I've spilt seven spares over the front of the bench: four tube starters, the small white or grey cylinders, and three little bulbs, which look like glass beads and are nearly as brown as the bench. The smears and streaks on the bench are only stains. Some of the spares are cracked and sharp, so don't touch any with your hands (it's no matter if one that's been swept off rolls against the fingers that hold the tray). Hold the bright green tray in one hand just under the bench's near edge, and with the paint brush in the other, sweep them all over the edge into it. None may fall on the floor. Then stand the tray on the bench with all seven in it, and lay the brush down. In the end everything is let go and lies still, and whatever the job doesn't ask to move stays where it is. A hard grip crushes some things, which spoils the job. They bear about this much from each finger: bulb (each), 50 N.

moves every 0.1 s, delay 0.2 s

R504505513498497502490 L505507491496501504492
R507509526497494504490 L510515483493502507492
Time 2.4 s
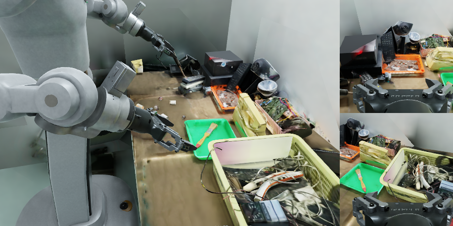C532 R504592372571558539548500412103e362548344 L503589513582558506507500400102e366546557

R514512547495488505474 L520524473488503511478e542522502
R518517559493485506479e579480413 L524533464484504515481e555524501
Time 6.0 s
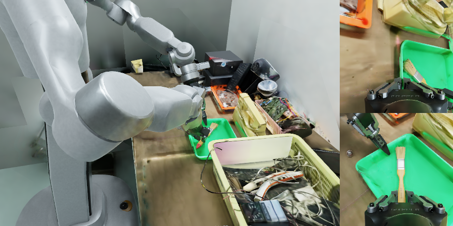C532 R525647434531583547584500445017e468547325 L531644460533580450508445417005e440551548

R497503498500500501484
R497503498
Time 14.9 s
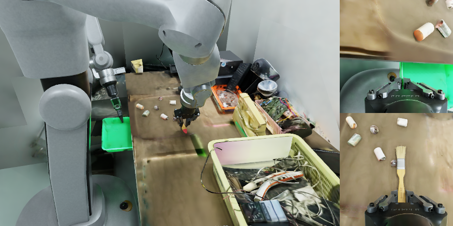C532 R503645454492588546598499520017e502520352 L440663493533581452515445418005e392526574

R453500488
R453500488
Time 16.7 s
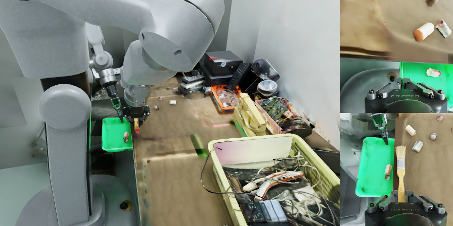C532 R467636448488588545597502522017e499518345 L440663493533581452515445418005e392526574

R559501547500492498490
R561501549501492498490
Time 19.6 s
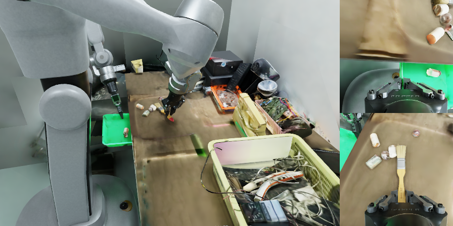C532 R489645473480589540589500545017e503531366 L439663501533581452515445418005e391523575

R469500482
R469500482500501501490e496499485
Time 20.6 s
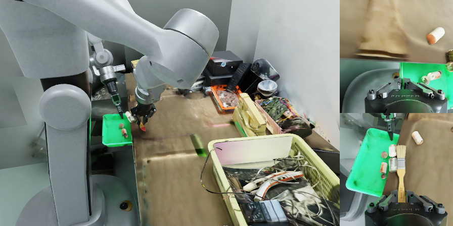C532 R463645457482589542592500539017e498532352 L439663501533581452515445418005e391523575

R491484494
R511480502
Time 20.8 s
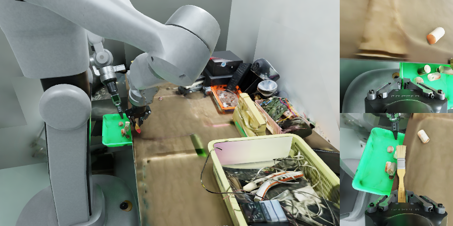C532 R459644455482589542592501539017e499531351 L439663501533581452515445418005e391523575

R524478508e513472508
R537485522e517474522
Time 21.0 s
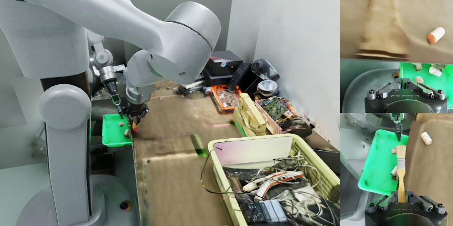C532 R459640455481589542592501539017e500527351 L439663501533581452515445418005e391523575

R540494532
R544499544
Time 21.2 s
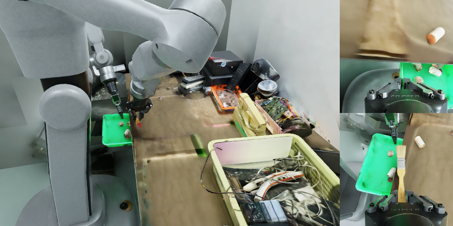C532 R466636458482589542592501539017e502524354 L439663501533581452515445418005e391523575

R549500553
R552501557
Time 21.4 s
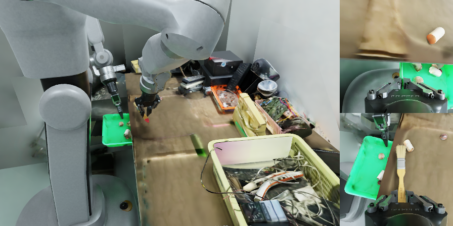C532 R473636466481589541592501539017e505522361 L439663501533581452515445418005e391523575

R552502556500502499490e507497553
R548502551e504498549
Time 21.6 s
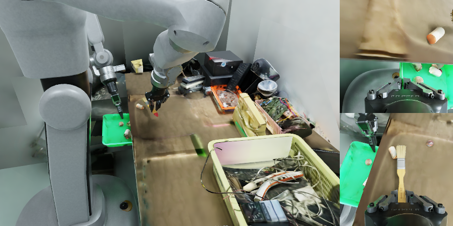C532 R482636477481589542592501539017e507522371 L439663501533581452515445418005e391523575

R546501547
R534501534
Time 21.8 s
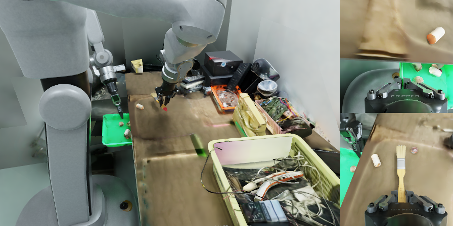C532 R491637488481589542592501538017e508522381 L439663501533581452515445418005e391523575

R525501525
R513501511
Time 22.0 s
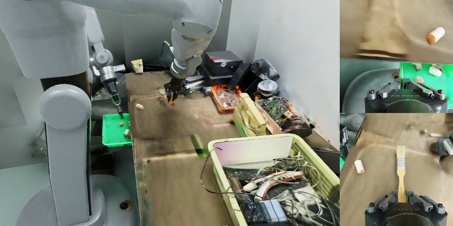C532 R498637495482589542592501538017e508522388 L439663501533581452515445418005e391523575

R505500504
hold
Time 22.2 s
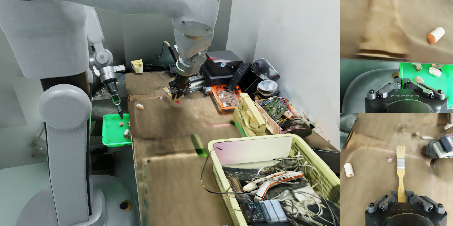C532 R502637498483589542593500538017e508522391 L439663501533581452515445418005e391523575

hold
hold
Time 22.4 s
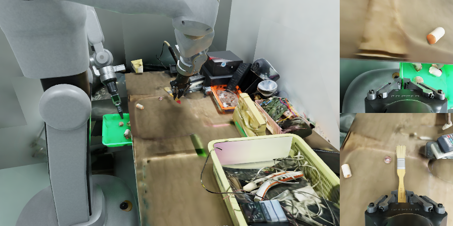C532 R502637498483589542593500538017e508522392 L439663501533581452515445418005e391523575

R500510500499500499490 L498500510
R500519500498500499490 L496500520
R497521498 L494501534
R495517497498500499490 L492501541
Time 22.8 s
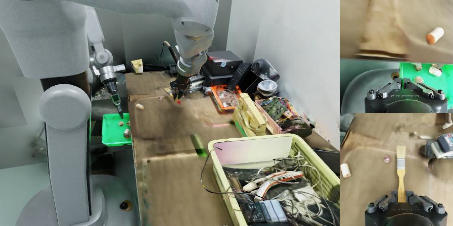C532 R501640498483590541593500538017e507524393 L438663503533581451515444418005e390522575

R484509491 L494501536
R472504486e499510481 L495502529
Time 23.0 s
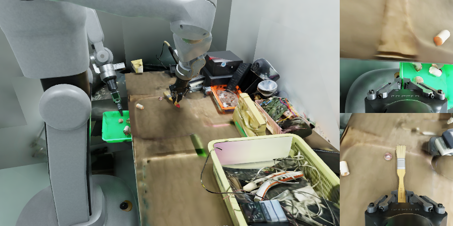C532 R501644498483590540593500538017e507525394 L437663510533581451515444418005e390520576

R462501480e499511474 L498501515
R459500480 L499500508
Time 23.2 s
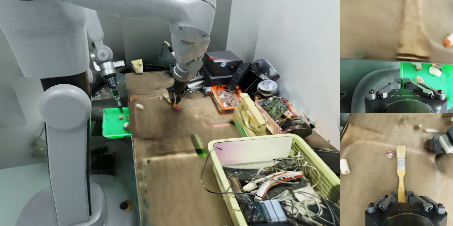C532 R496645495485591539593499538017e506527391 L436663516533581451515445418005e389518576

R458499480 L500499503
R457499480 L500499502
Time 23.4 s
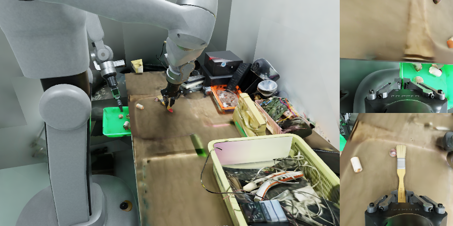C532 R489645491485591539593499537017e506529387 L436663517533581452515445418005e389518576

R461499482500500501490
R465499485
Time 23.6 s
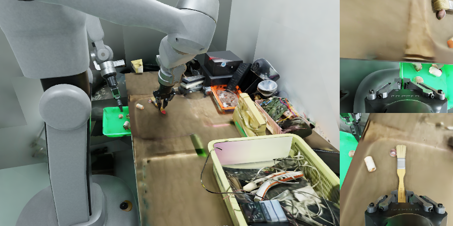C532 R481645487485591539593499537017e505530383 L436663517533581452515445418005e389518576

R469500486e500498494
R470500485500501501490e502496497
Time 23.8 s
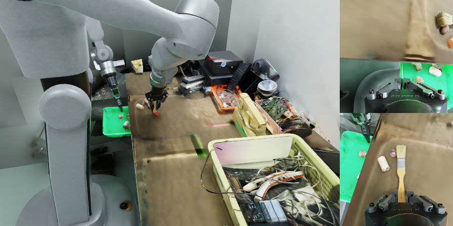C532 R474645485484591539593500537017e505532380 L436663518533581452515445418005e389518576

R472500485
R472500486
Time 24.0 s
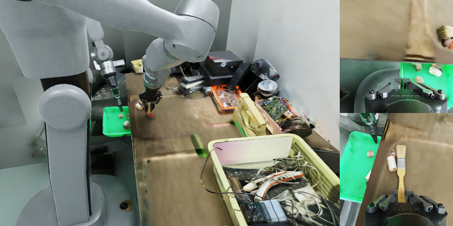C532 R469645482484590540593500536017e505532379 L436663518533581452515445418005e389518576

R474500487
R475500487e502494504
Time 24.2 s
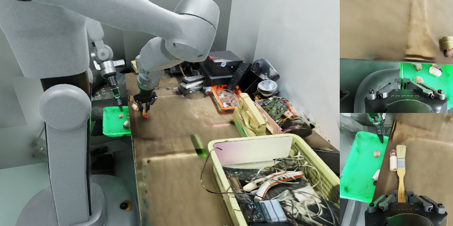C532 R464644480485590540593500536017e505532378 L436663518533581452515445418005e389518576

R478498489e505489508
R481495491
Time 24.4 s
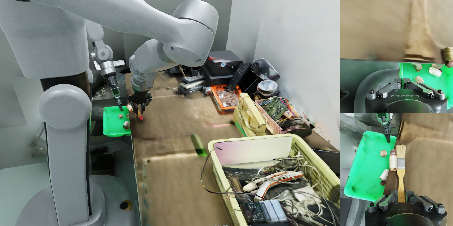C532 R459645477484590540594501535017e505532378 L436663518533581452515445418005e389517576

R492488496
R504482499e508476506
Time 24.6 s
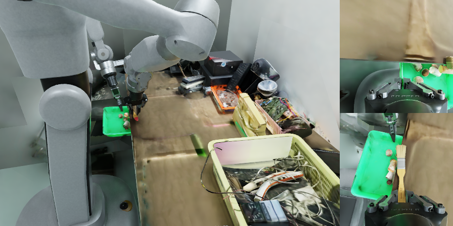C532 R455644476484590540593500536017e505530378 L436663518533581452515445418005e389517576

R521481498501503499490e510466501
R531483495501505498490
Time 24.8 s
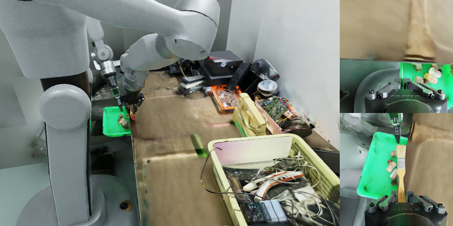C532 R455641475483590539593502536017e507527379 L436663518533581452515445418005e389517576

R531492478501510499490
R530498467503515500490e498487457
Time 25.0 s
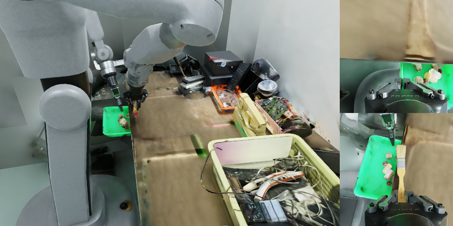C532 R461637475486590541594500533017e508522377 L436663518533581452515445418005e389517576

R531503453504521501490e491490442
R536504444504525500490
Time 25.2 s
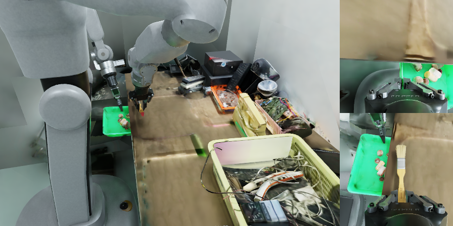C532 R467636469490589544597499522017e507519368 L436663518533581452515445418005e389517576

R534504445503524501490
R527504452503520502490
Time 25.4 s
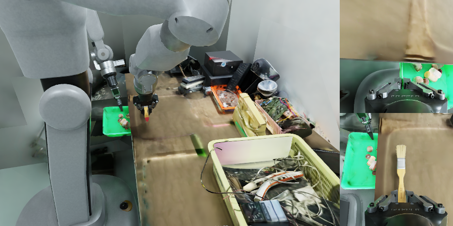C532 R476637459499587549600498505017e504518356 L436663518533581452515445418005e389517576

R521502466503515501490
R515502473501511500490e481502469
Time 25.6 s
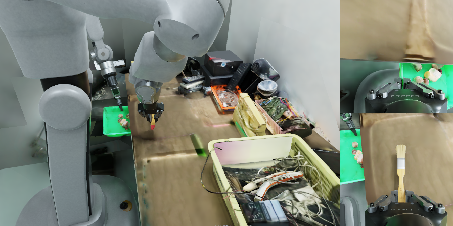C532 R481637449505586551600500490017e500517344 L436663518533581452515445418005e389517576

R506500487501505500490e489503483
R502500496
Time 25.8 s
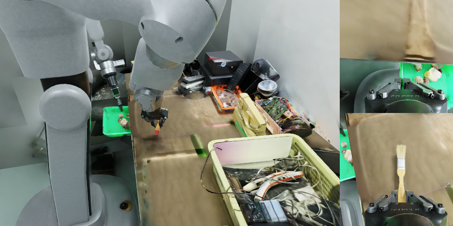C532 R484638444509586551598500482017e496517338 L436663518533581452515445418005e389517576

hold
hold
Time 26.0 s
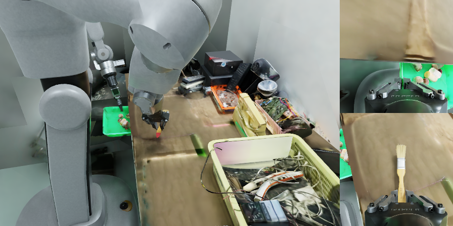C532 R485638443510585551598500481017e495517336 L436663518533581452515445418005e389517576

hold
L495501510
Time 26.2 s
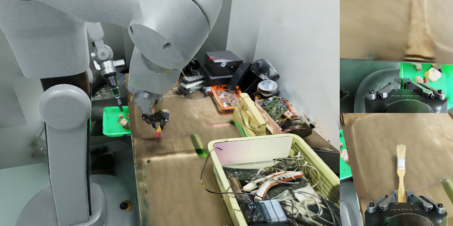C532 R485638443510585551598500481017e495517336 L436663518533581452515445418005e389517576

L489501520
L478504530
L471505531
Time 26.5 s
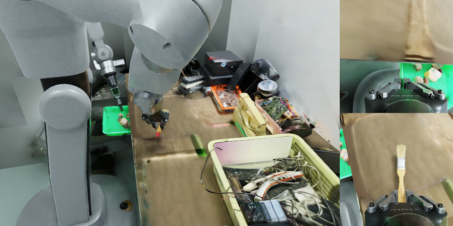C532 R485638443510585551598500481017e495517336 L435663521533581451514444418005e389517576

L465506521
L463505512
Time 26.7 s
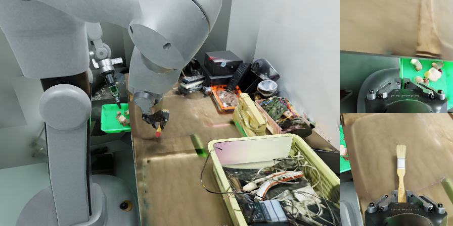C532 R485638443510585551598500481017e495517336 L430663526533581451514444418005e388515576

L466502503
L473500502
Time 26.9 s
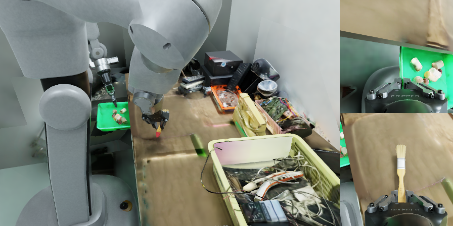C532 R485638443510585551598500481017e495517336 L423664529533581452515445418005e387514576

L485490502
L491481501
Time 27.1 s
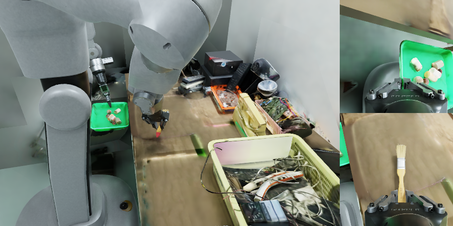C532 R485638443510585551598500481017e495517336 L418664529533581452515445418005e387513576

L497466500500500499496
L500456497500500498496
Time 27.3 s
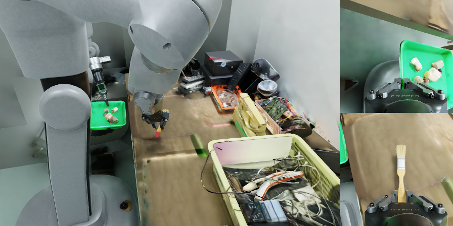C532 R485638443510585551598500481017e495517336 L415660530533581452515445418005e386509577

L502454497499500497496
L504458495
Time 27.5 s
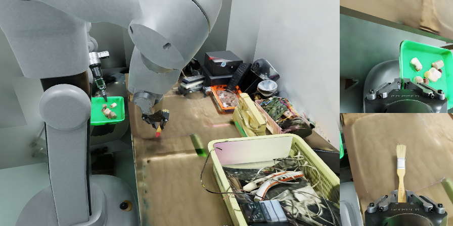C532 R485638443510585551598500481017e495517336 L414652531533581452514446417005e384502577

L512466497
L520472499
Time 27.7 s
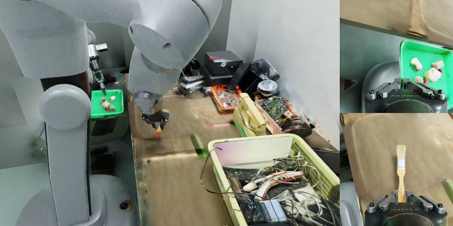C532 R485638443510585551598500481017e495517336 L415643530535580452514445418005e383493577

L533484501
L538494504
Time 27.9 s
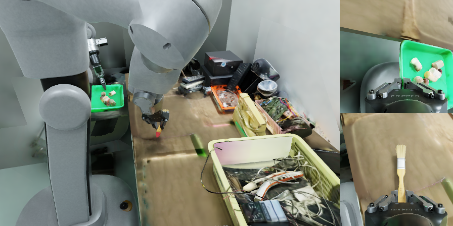C532 R485638443510585551598500481017e495517336 L418637530534580451513444418005e382489576

L551499506
L559502507
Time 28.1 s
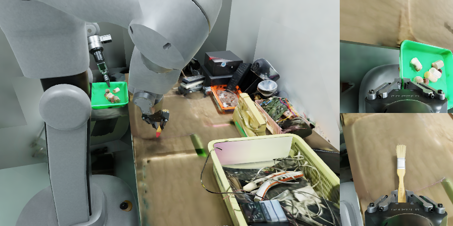C532 R485638443510585551598500481017e495517336 L425635531534580451514444418005e381488576

L565502509
L564502510
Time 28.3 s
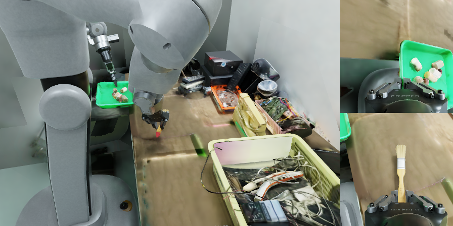C532 R485638443510585551598500481017e495517336 L437636532534580451514444418005e381492576

L555502510
L547501509
